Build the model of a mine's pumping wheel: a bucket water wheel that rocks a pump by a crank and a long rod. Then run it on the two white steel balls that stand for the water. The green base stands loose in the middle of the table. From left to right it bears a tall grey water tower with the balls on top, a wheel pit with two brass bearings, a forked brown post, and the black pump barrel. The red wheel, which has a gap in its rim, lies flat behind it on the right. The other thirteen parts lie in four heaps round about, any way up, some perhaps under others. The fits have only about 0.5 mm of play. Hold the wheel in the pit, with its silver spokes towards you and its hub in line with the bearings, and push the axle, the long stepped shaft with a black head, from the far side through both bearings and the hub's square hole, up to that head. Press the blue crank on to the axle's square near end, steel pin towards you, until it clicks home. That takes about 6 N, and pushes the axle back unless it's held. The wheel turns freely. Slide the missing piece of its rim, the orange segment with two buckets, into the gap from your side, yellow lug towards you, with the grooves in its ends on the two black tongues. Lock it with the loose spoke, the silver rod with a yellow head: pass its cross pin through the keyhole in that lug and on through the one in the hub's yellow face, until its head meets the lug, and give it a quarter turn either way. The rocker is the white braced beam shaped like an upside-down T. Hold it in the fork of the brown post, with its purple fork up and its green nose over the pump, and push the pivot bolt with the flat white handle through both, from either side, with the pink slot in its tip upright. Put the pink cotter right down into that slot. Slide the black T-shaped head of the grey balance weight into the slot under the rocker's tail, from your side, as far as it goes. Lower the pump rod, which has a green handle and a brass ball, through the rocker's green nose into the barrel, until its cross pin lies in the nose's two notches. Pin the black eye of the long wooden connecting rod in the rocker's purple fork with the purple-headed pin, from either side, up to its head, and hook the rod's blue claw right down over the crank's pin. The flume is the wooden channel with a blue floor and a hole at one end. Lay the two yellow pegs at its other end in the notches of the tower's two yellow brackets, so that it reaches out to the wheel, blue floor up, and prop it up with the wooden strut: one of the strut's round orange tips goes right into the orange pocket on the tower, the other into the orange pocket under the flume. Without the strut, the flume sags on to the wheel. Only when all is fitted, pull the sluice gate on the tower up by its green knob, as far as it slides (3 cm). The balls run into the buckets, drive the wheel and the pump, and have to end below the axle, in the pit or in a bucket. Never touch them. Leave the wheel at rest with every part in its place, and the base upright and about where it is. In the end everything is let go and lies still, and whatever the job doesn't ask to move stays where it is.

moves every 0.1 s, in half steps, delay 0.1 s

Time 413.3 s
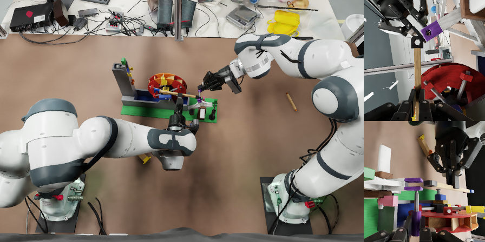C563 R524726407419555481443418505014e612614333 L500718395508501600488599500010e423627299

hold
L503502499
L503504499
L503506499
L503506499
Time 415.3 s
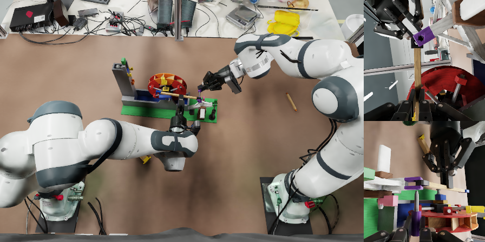C563 R524726407419555481443418505014e612614333 L502722395508501600488599500010e425629299

L504510501
L503506499
hold
hold
hold
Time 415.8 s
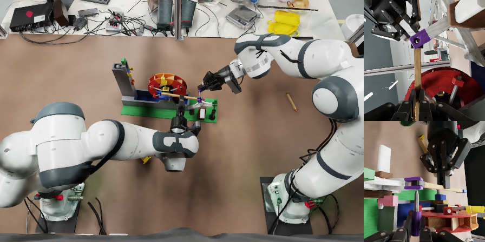C563 R524726407419555481443418505014e612614333 L502723395508501600488599500010e426630299

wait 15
L502500501
hold
hold
hold
hold
hold
R499500497
R501500496
R500500493
R500502493
R501502491
R501502488
R501500488
R501500488
R501498488
R502498487
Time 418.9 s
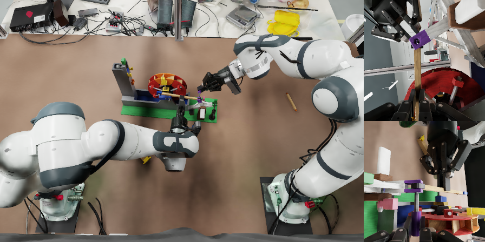C563 R523726406419555481443418506014e611614333 L503723395508501600488599500010e426630299

R503498485
R502498482
R502498479
R501498477
R502496472
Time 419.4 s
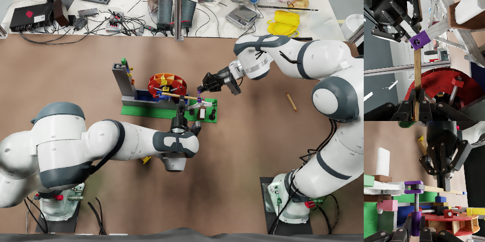C563 R523726406419555481443418507014e611614333 L503723395508501600488599500010e426630299

R501496469
R500496467503498499490
R502496465
R501498462
R499498461
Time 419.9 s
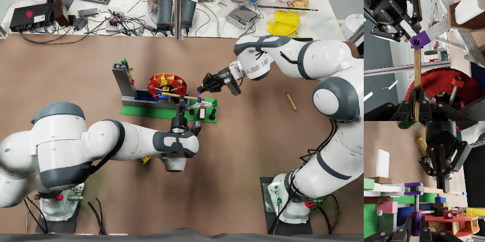C563 R523726405418554481444418507014e612614332 L503723395508501600488599500010e426630299

R501498462
R501498462
R501498462506496499490
R502498465506496499490
R502498468506496499490
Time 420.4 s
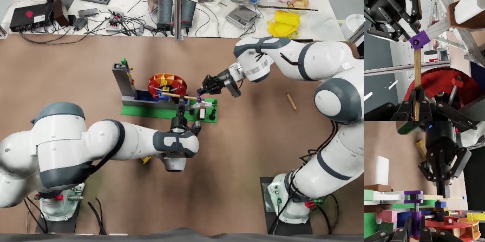C563 R523726402418554480444418508014e612613331 L502723395508501600488599500010e426630299

R502498468504496498490
R500498464504496498490
R500498460504496498490
R500498460504496498490
R500498460504496498490
R499498461503494499490
R499498461
